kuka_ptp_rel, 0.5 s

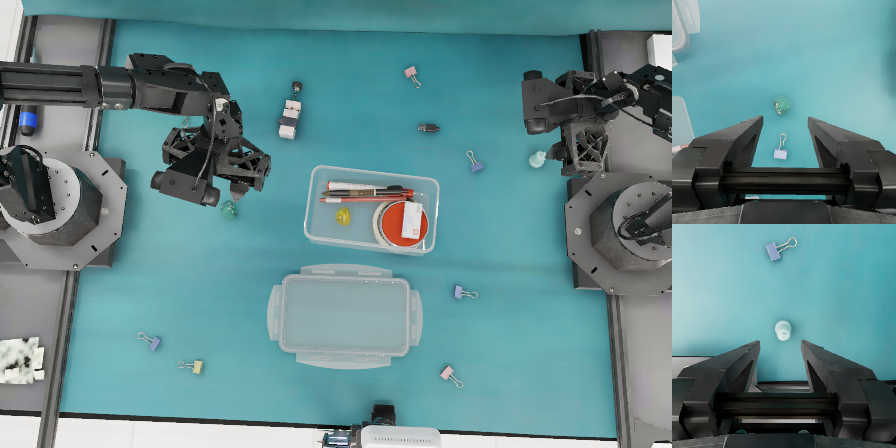R joints -50 -31 60 11 53 -56, 125 -319 100, 1 21 -98, 100 2 2, 40. L joints 18 0 34 -18 70 131, 26 196 94, -34 10 -93, 25 97 2, 45. Camera -237 -1 969, 24 1 -97, 4 -100 0

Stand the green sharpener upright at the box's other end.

R: PTP_REL {A1 -1.43, A2 0.56, A3 1.16, A4 0.80, A5 -1.73, A6 -2.05}
R: GRIP(39.9)
L: PTP_REL {A1 -0.01, A2 0.74, A3 0.59, A4 -0.70, A5 -1.26, A6 0.37}
L: GRIP(46.0)
